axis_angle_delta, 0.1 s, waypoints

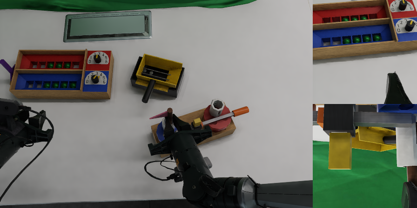R 238 -5 160, 84 23 -48, -27 96 0, 11. L 249 309 215, 73 -13 -67, -18 -98 -1, 33. Camera -13 15 858, 39 2 -92, -4 -100 -4

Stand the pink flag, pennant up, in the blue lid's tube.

right position: -0.2 0.3 -0.6; rotation: -0.18 0.84 0.51 1.0; gripper: 0.0
left rotation: 0.03 0.77 -0.64 0.5; gripper: 3.4
